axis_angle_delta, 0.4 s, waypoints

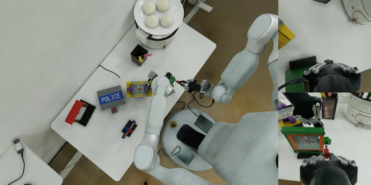R 370 -202 78, 70 5 -71, 6 -100 0, 14. L 451 -188 88, 0 -49 -87, 0 -87 49, 0. Camera 434 161 1176, 10 -13 -99, -80 -60 0

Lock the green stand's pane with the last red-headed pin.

right position: 0.2 0.0 0.1; rotation: -0.60 -0.70 0.39 0.3; gripper: 0.0
left position: -0.5 -0.6 -0.6; rotation: -0.45 0.61 0.66 0.3
